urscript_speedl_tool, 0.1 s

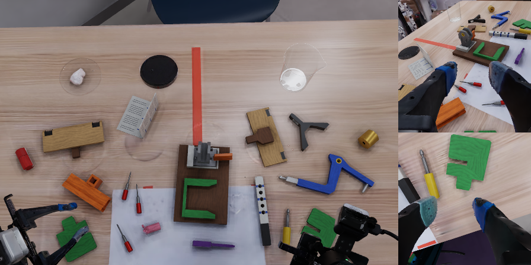R 209 739 47, 8 93 35, 93 6 -37, 38. L -192 663 90, 86 12 50, 49 14 -86, 34. Camera 814, 0 94 33, 100 0 0

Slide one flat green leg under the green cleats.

speedl(in_tool([-0.009, -0.010, 0.005, -0.10, -0.12, 0.10]), a=5) # right
rq_move(148) # right
speedl(in_tool([0.000, 0.000, 0.000, 0.00, 0.00, 0.00]), a=5) # left
rq_move(162) # left
